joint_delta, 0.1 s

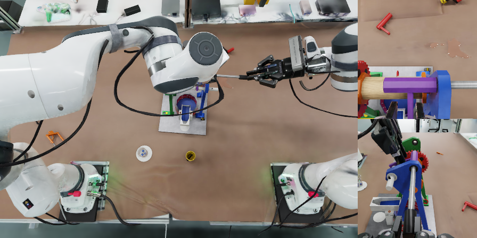R joints 28 -28 -12 -155 73 129 -118, 379 -240 322, 9 87 -48, 100 -9 3, 16. L joints -48 10 -14 -105 22 125 -69, 364 -31 308, 36 -3 -93, -9 -100 0, 22. Camera -10 28 930, 33 2 -94, 0 -100 -3

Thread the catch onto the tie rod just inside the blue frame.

R500500500500500500500484 L500475489518483459509499
